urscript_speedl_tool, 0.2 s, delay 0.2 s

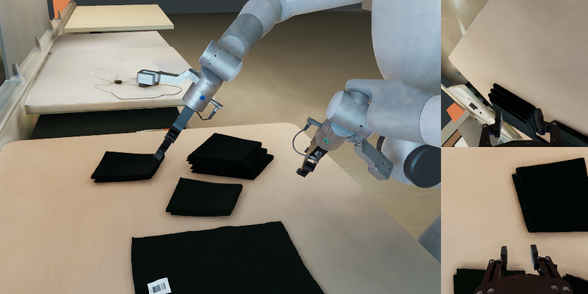R -140 450 1068, -56 83 1, 9 5 99, 35. L 198 458 1023, -17 68 71, -41 61 -68, 50. Camera 545, 0 38 92, 100 0 0

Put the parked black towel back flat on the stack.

speedl(in_tool([-0.118, -0.021, -0.067, 0.00, -0.08, 0.11]), a=5) # right
rq_move(127) # right
speedl(in_tool([0.000, 0.000, 0.000, 0.00, 0.00, 0.00]), a=5) # left
rq_move(75) # left
